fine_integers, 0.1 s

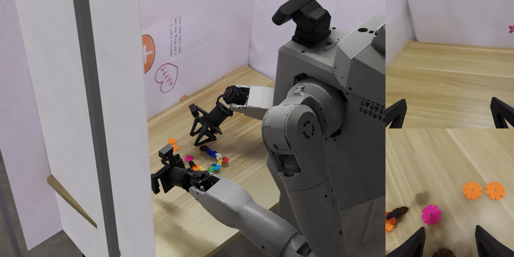R 508 -23 61, 36 60 -72, 82 -57 -6, 54. L 455 242 135, 95 0 -32, 0 -100 0, 89. Camera -574 1246 1542, 50 -57 -65, -76 -65 0
50831,-2278,6120,-23119,-11665,-8942,5362,45461,24159,13495,-25518,-79,-18306,8913

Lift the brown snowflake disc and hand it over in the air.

50836,-5648,6403,-23635,-10854,-9220,5434,45461,24158,13510,-25516,-78,-18309,8913
